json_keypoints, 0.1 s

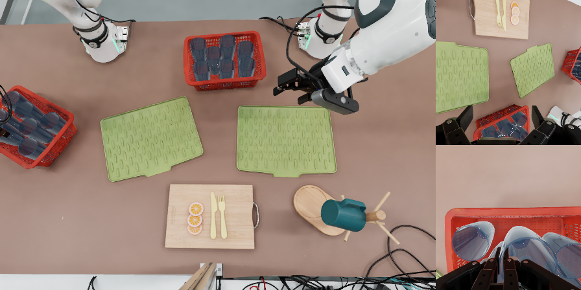R 512 -756 177, 3 3 -100, -47 -88 -4, 8. L 508 234 400, -7 -53 -85, -1 -85 53, 90. Camera 891 64 1040, -35 -3 -93, 0 100 -3
{"right": {"points": [508.8, -759.5, 296.6, 518.6, -743.9, 177.2, 505.4, -768.6, 176.1]}, "left": {"points": [516.4, 297.2, 501.5, 506.8, 187.3, 429.2, 508.4, 280.1, 371.0]}}

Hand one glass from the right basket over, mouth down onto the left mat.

{"right": {"points": [511.4, -766.1, 345.4, 516.1, -756.7, 225.4, 506.2, -774.6, 225.4]}, "left": {"points": [505.8, 285.9, 495.7, 497.8, 171.1, 431.0, 500.8, 259.6, 366.5]}}
